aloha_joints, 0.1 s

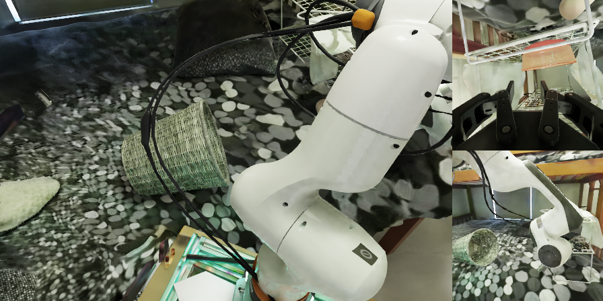R joints -22 25 0 -117 114 126 38, 702 -130 259, 85 45 -28, -45 89 7, 43. Camera -262 7 857, 61 27 -74, 41 -91 0
[-0.387, 0.442, -0.008, -2.047, 1.994, 2.199, 0.663, 0.49]

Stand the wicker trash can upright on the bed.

[-0.428, 0.361, -0.030, -2.162, 1.937, 2.095, 0.580, 0.49]
